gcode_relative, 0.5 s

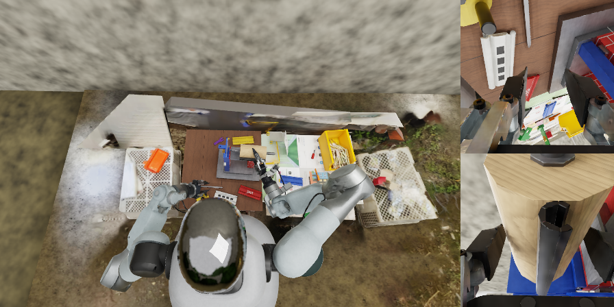R 452 -132 242, 90 44 0, -1 1 -100, 67. L 299 92 112, 30 -55 -78, 92 -6 39, 34. Camera 63 -34 1337, 33 1 -94, 3 -100 0

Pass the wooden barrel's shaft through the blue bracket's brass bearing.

T1 G91 G1 X-2.4 Y10.6 Z1.4 A0.1 B0.6 C0.5 S52.5
T2 G91 G1 X0.0 Y0.0 Z0.0 A0.0 B0.0 C0.0 S35.4
